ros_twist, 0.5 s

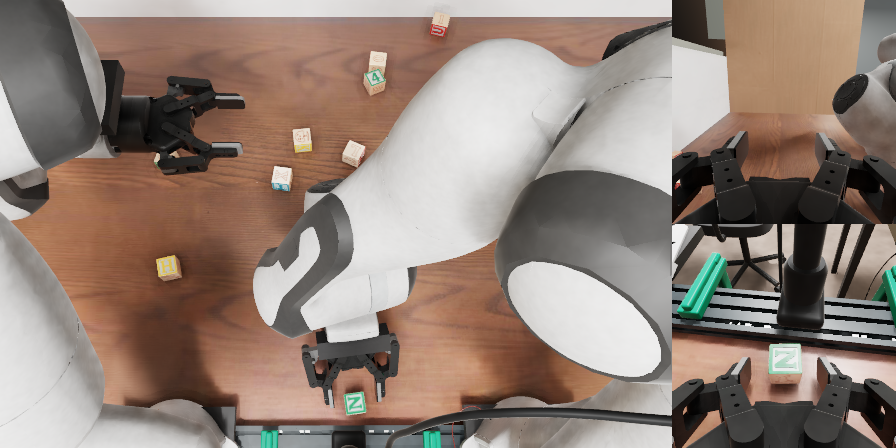R 76 -8 27, -71 -9 -70, -12 99 -1, 60. L 410 155 225, 0 -100 -1, -100 0 0, 60. Camera 31 33 883, 34 -2 -94, -1 -100 1

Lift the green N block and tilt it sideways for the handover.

right_twist: {linear: {x: -0.006, y: -0.001, z: -0.005}, angular: {x: 0.00, y: 0.00, z: 0.00}}
right_gripper: {position: 0.060}
left_twist: {linear: {x: 0.000, y: 0.000, z: 0.000}, angular: {x: 0.00, y: 0.00, z: 0.00}}
left_gripper: {position: 0.060}
